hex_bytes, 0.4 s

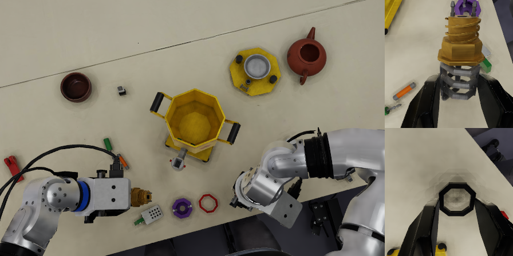R 103 803 47, -2 100 0, -52 -1 -85, 34. L -125 760 34, 57 82 2, 2 1 -100, 33. Camera 833, 0 98 21, 100 0 0

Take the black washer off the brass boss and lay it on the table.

80780080480A7F7803FFF800800800800800800FFF
